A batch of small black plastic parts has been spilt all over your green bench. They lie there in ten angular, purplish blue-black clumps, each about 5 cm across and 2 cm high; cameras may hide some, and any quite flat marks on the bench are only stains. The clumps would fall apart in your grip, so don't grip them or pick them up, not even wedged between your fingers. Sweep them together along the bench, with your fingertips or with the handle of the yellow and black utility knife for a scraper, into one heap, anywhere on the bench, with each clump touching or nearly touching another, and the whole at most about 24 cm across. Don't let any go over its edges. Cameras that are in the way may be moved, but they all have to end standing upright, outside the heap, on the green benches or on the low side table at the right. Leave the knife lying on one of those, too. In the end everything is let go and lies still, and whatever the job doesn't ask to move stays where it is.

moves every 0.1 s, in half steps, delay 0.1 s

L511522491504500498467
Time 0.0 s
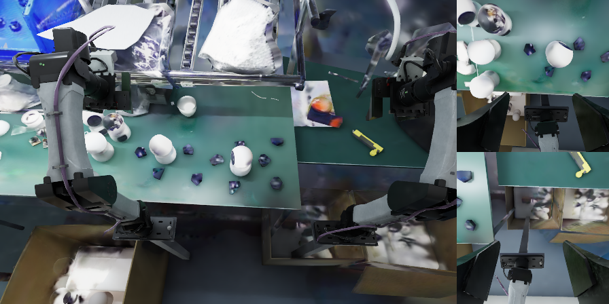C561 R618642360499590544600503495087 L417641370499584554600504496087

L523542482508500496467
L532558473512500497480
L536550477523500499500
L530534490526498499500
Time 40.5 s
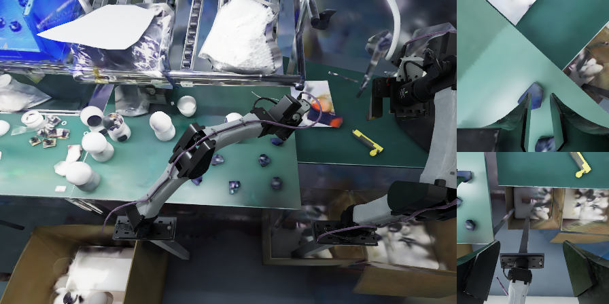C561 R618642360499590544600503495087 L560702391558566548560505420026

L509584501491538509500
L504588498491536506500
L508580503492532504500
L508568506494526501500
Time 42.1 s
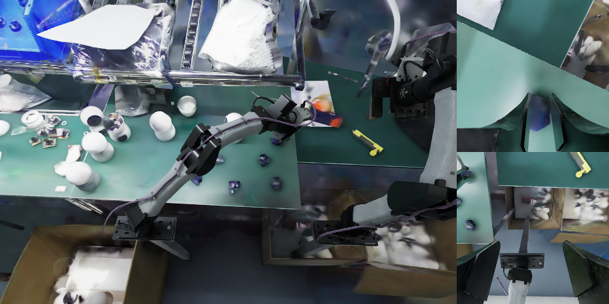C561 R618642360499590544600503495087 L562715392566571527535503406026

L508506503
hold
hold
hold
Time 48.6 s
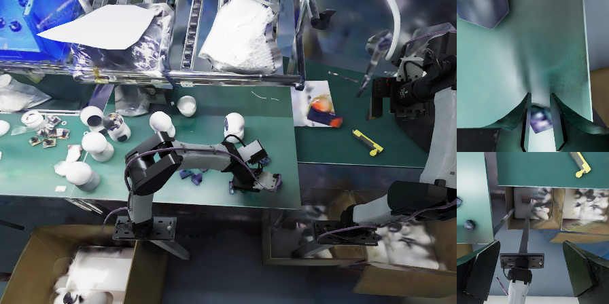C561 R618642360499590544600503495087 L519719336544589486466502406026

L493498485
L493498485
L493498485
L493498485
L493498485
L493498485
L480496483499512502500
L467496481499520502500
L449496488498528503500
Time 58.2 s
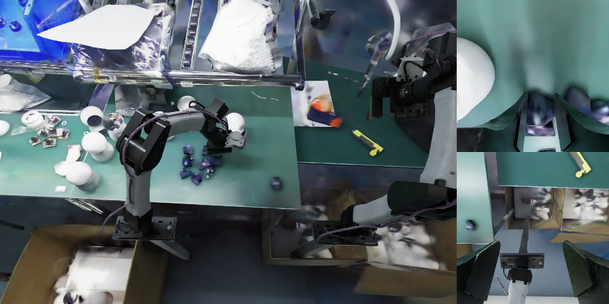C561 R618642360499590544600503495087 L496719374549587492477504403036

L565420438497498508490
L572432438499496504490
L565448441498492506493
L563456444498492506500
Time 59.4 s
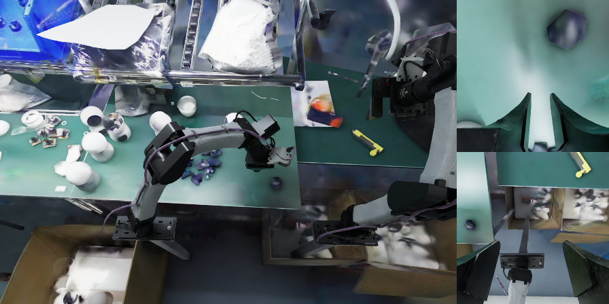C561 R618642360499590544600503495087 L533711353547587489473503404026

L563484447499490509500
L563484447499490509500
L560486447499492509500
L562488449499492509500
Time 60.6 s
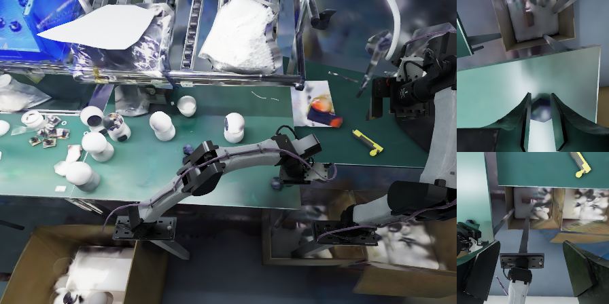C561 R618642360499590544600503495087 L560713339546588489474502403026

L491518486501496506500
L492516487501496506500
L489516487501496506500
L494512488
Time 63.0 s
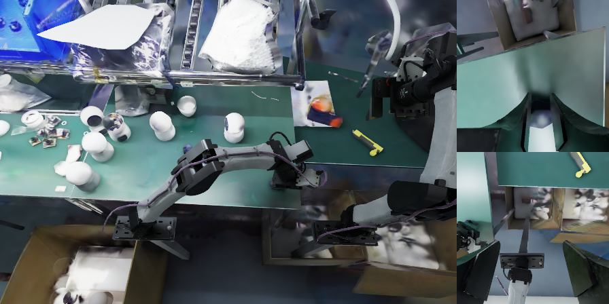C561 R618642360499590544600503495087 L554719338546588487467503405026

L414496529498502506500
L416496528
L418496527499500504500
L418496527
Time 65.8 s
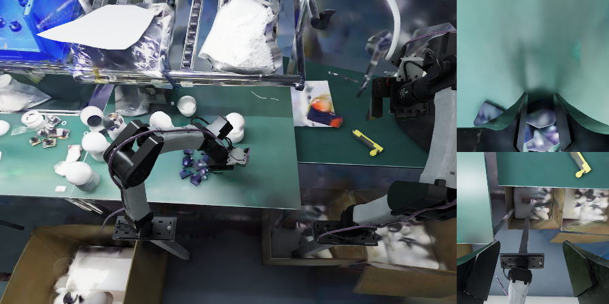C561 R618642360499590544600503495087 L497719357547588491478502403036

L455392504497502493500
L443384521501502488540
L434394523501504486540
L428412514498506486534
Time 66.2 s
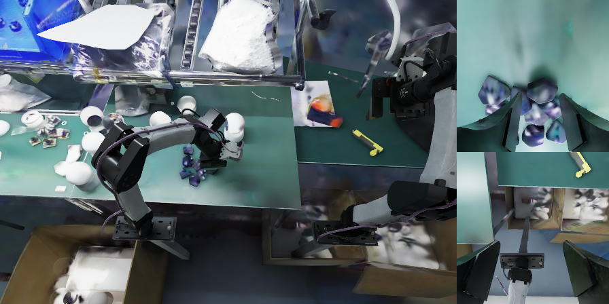C561 R618642360499590544600503495087 L489709359547588492480502402064

L450436501495510489511
L450434501497510488507
L449426505499510484500
L435416515500508483500
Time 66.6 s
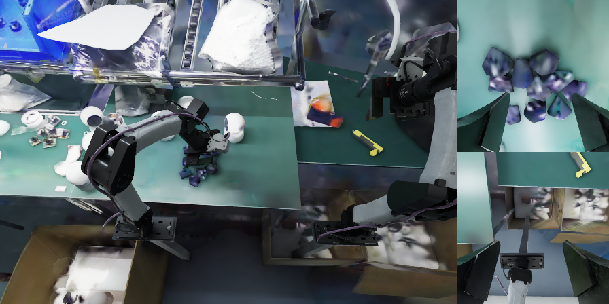C561 R618642360499590544600503495087 L479704362548587490480499402086

L453424508502508484500
L460428501502510484500
L463434493499512484500
L460432498499508484500
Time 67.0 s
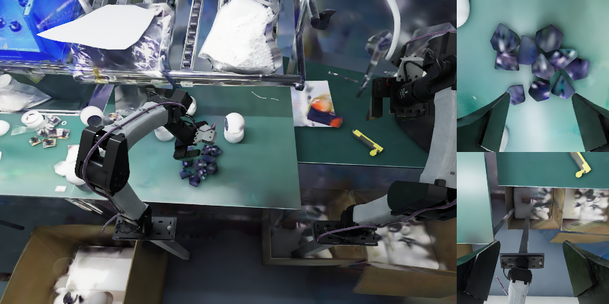C561 R618642360499590544600503495087 L470698365551585489480500402086

L463434500501508486500
L476444492499508487500
L484450488499508487500
L487454488499506487500
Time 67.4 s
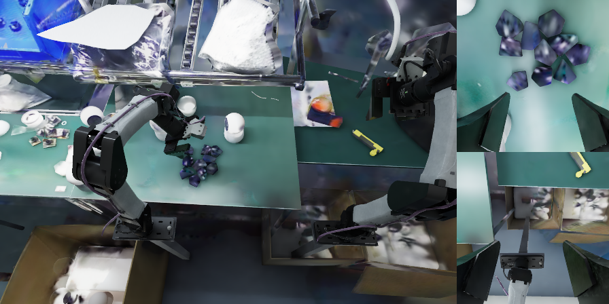C561 R618642360499590544600503495087 L464694368554584489479501402086

L487454491499506487500
L487454493499504487500
L487456493499504487500
L489458492499504487500
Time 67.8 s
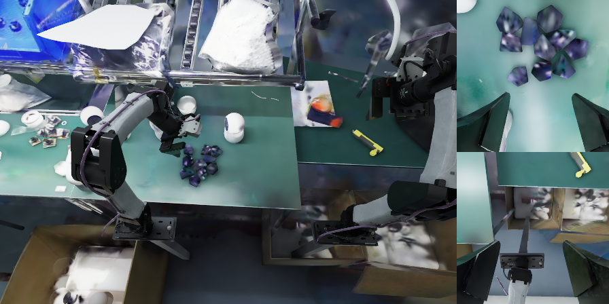C561 R618642360499590544600503495087 L461691368555583489478501402086

L490462490497504488500
L495464489498504489500
L500468490497502490500
L502472487497502490500
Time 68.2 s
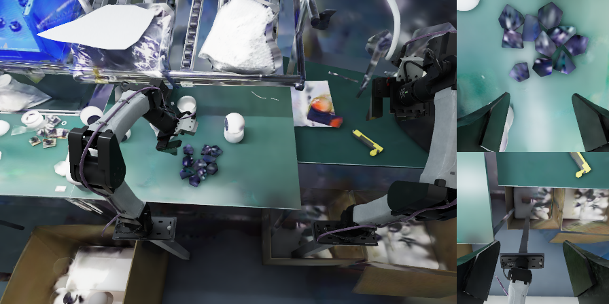C561 R618642360499590544600503495087 L459689369556582489478502403086

L504472488497502490500
L503474490497502490500
L503474490497502490500
L501478491497500493500
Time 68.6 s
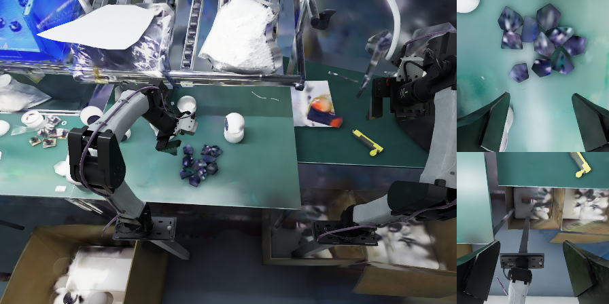C561 R618642360499590544600503495087 L459688369558581488477502403086

L503484490
L503490492
L501492496
L500492500
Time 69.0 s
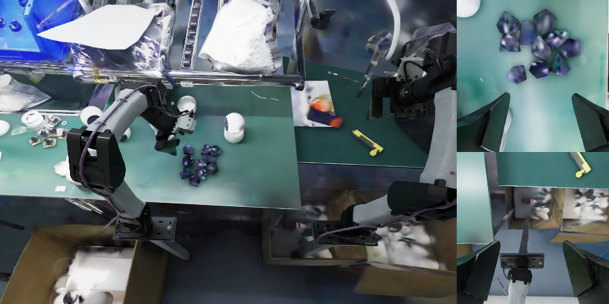C561 R618642360499590544600503495087 L460687367559579486477500403086

L499494502
L500494503
L500496503
L500496503
hold
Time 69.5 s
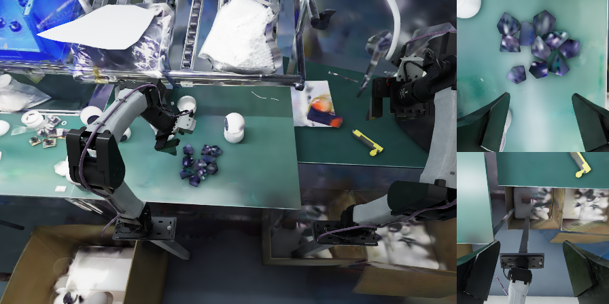C561 R618642360499590544600503495087 L460686367560579486477501403086

hold
hold
hold
L498504506500484500460
L497508510500468500460
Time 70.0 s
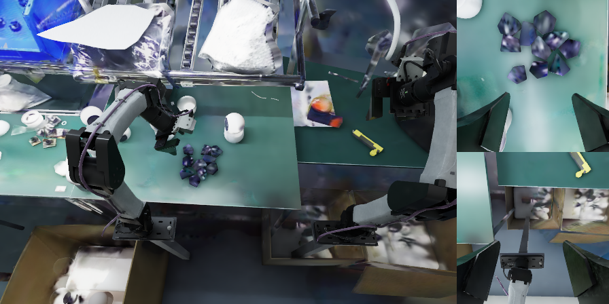C561 R618642360499590544600503495087 L460686367560579487477501403079

L495512514501452498460
L493520513498444499478
L494524518497440498485
L494526525498438499500
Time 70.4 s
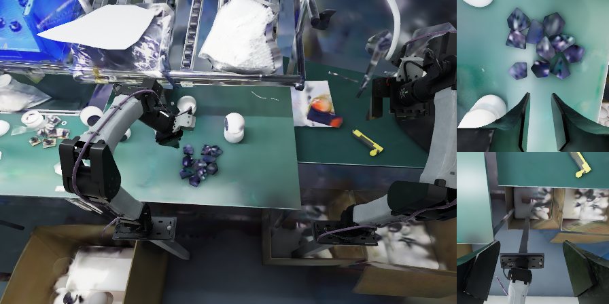C561 R618642360499590544600503495087 L459685368562579500496503400027

L493528527498438499500
L489528529499436502500
L488528533499436502500
L487528535502436501500
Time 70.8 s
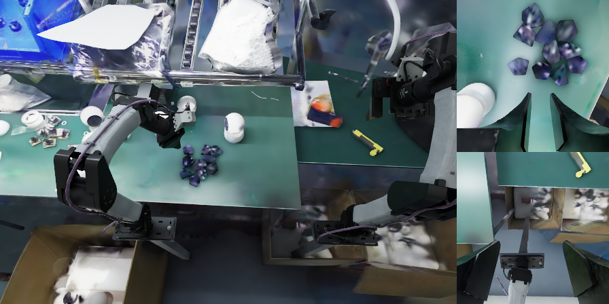C561 R618642360499590544600503495087 L458687369560578515524500403026

L489530536503436502500
L487530538503436502500
L488528541504436501500
L489528542506436502500
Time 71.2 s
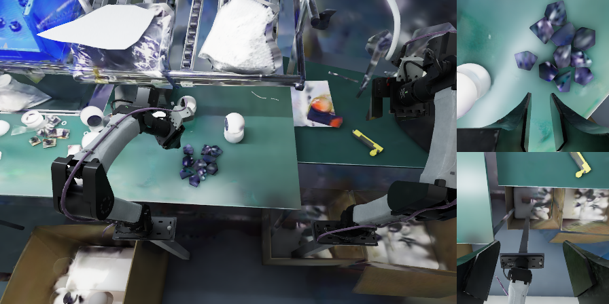C561 R618642360499590544600503495087 L455690372553579531551499414026

L491528540506436502500
L489526542509436501500
L487524542509434501500
L485524541509434501500
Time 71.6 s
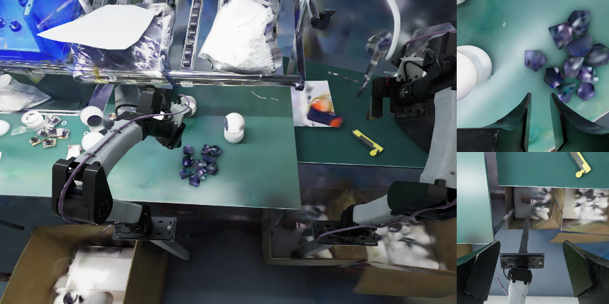C561 R618642360499590544600503495087 L454694375542580543573499431026

L487522542510434503500
L485522541510434503500
L485524541510434503500
L483528540510432503500
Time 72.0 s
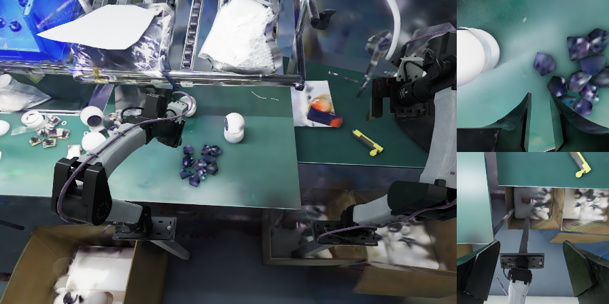C561 R618642360499590544600503495087 L452696378528580553589500454026

L482532539509432504500
L480538538508432503500
L479540536506432505500
L479536536508432503500
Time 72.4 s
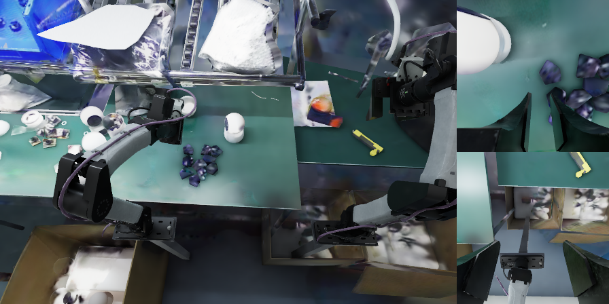C561 R618642360499590544600503495087 L450698381511580560598501481026

L480534535509432504500
L482526539512432504500
L484520543514432505500
L484516545515432506500
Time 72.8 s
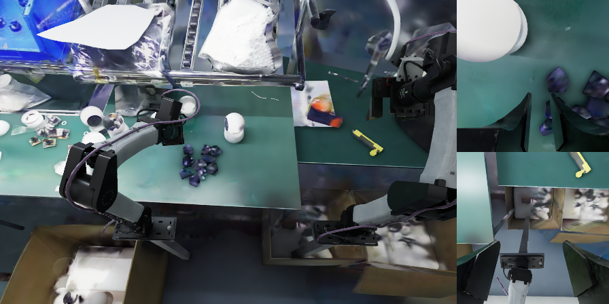C561 R618642360499590544600503495087 L448703381492581558600503509026

L483518540515432506500
L482524529511432508500
L480528520509432509500
L480530518507432510500
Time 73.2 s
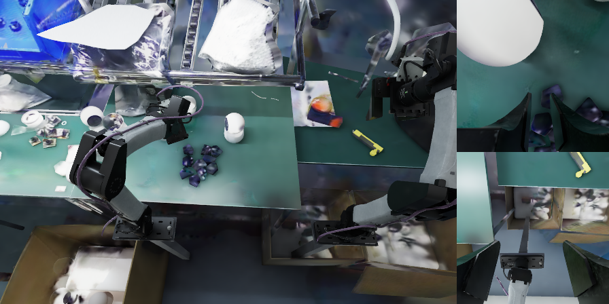C561 R618642360499590544600503495087 L447705386475579556593502538026

L482538511507440510500
L484544505506450512500
L487546501506460512500
L489540502506468512500
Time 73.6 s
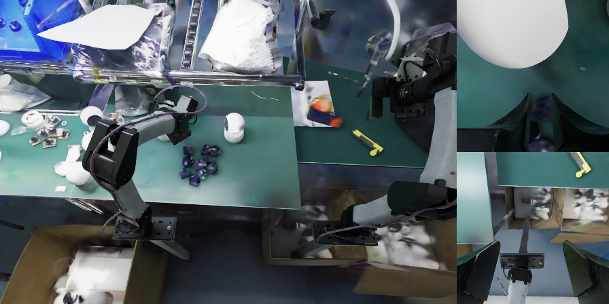C561 R618642360499590544600503495087 L447710387462579548580502560026

L489532505506474512500
L488526506506480512500
L489526505506482512500
L490528503505484514500
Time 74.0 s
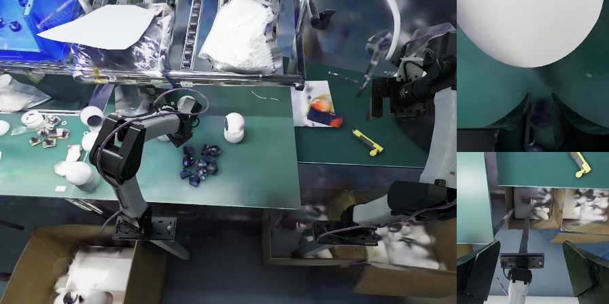C561 R618642360499590544600503495087 L447713386457579544573502568026

L490528503505488514500
L489528505505492514500
L488522503505494514500
L488520503505496514500
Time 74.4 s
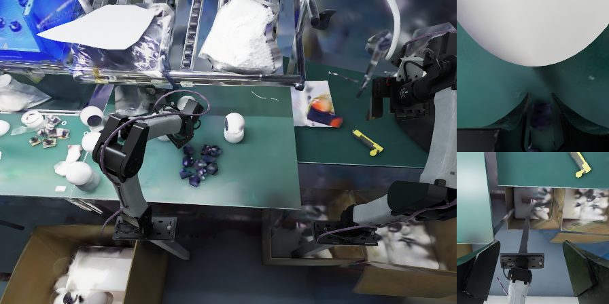C561 R618642360499590544600503495087 L447715386455579542570502571026

L488520503503496512500
L488520503503496512500
L488520503503496512500
L488520503503496512500
L489516502503496512500
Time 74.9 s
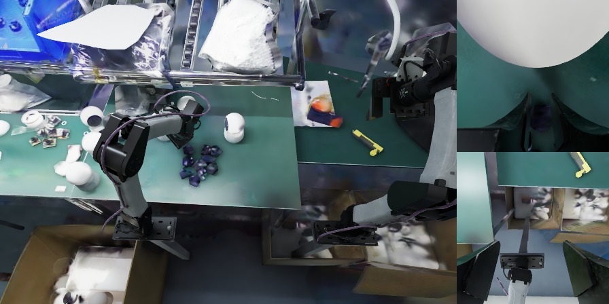C561 R618642360499590544600503495087 L447716386454578542570503572026

L490508503503498510500
L493502503504498505500
L494502501
L497504498
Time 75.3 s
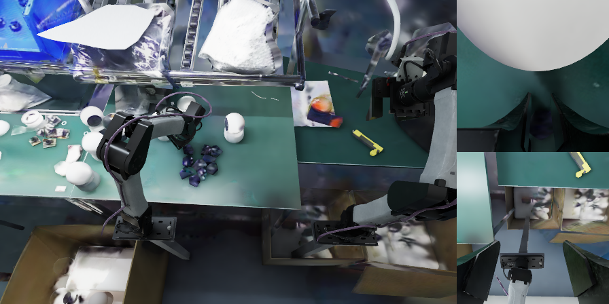C561 R618642360499590544600503495087 L446717386450575543569504572026

L497504493
L497504493
L499502494
hold
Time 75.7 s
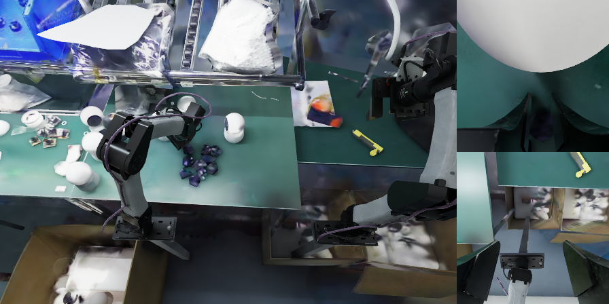C561 R618642360499590544600503495087 L446717386450575543569505573026

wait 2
L505500486
L509500474500498500500
L522498466500496500500
L532494459500494497500
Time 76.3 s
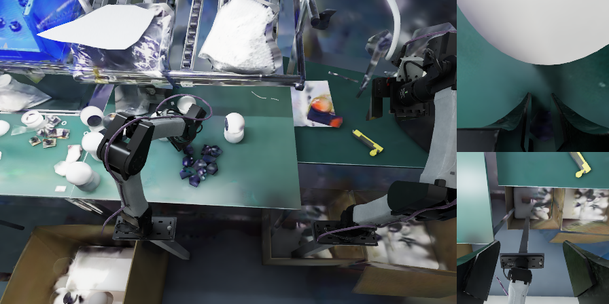C561 R618642360499590544600503495087 L446718385449574543568505573026

L539496449495486496500
L538496444494476495500
L537494445492472494500
L536494454492470494500
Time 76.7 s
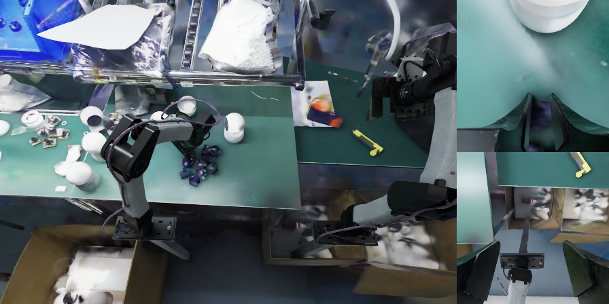C561 R618642360499590544600503495087 L453718379447574541564503577026

L532496469491472496500
L530496480491476496500
L511496488492484497511
L495494494492490497511
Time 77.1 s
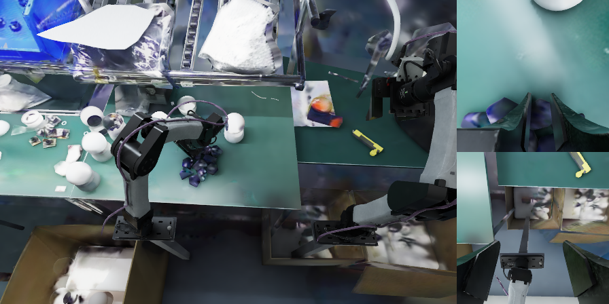C561 R618642360499590544600503495087 L458718376444575535555502583028

L493474493491496499507
L497454490491500499500
L509422481492506497500
L520396472494512495500
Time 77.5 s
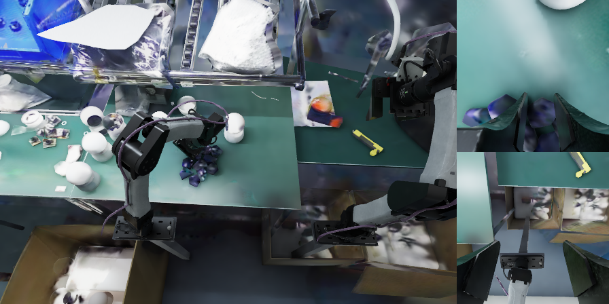C561 R618642360499590544600503495087 L458717375443575533554504584036

L540386452495518494540
L557392432494522495540
L561408416490522497534
L556416412488518499511
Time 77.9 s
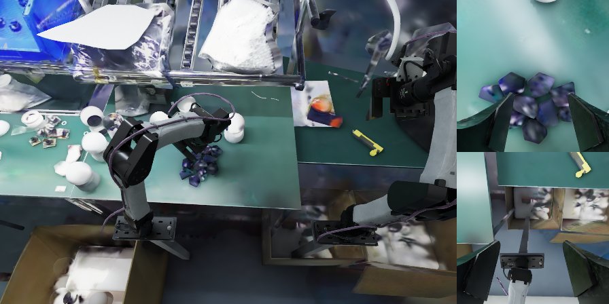C561 R618642360499590544600503495087 L465704370448576539562502579078

L552414412490514497507
L551410413492512497500
L539416422492512497500
L528426431491512499500
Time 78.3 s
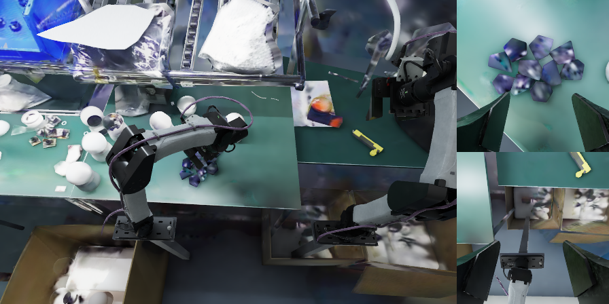C561 R618642360499590544600503495087 L477695359454577544571503570086

L505444452491506499500
L493458468493502500500
L487466481494498498500
L489468485495498496500
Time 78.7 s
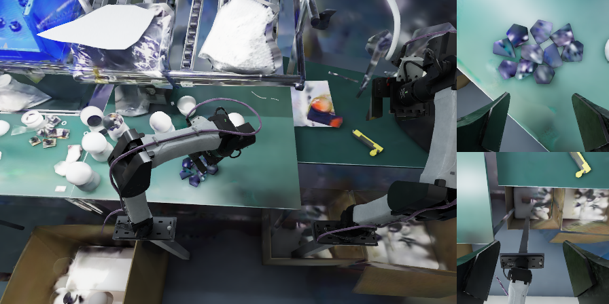C561 R618642360499590544600503495087 L480690354455578544574505567086

L492468487495498496500
L492468487496498495500
L493472490
L493484493
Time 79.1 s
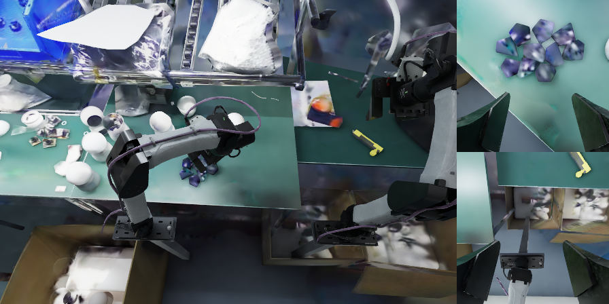C561 R618642360499590544600503495087 L480688353456579544574504567086

L496496495
hold
hold
L502504501
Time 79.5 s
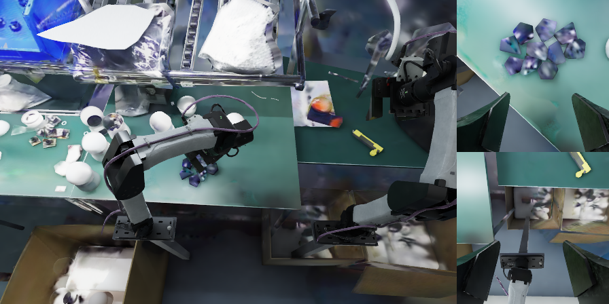C561 R618642360499590544600503495087 L479686352457579543574504567086

L500504503
L500502503
L502504501
L502502501
hold
L500504503
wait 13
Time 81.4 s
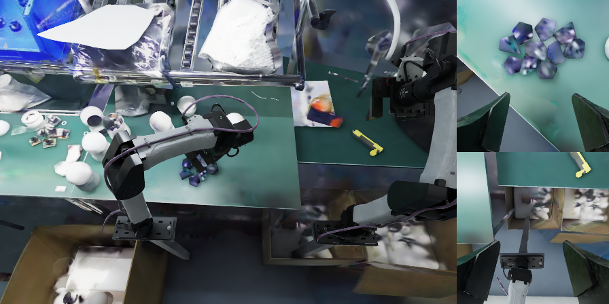C561 R618642360499590544600503495087 L480686352457579543574504567086

hold
hold
hold
hold
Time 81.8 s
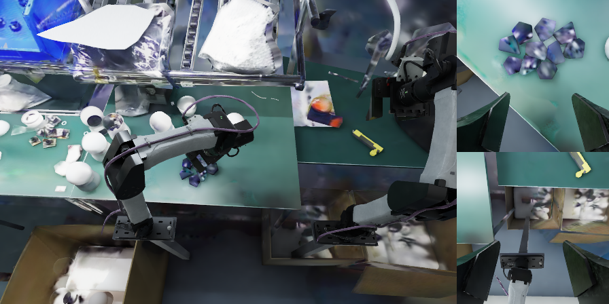C561 R618642360499590544600503495087 L480686352457579543574504567086

done
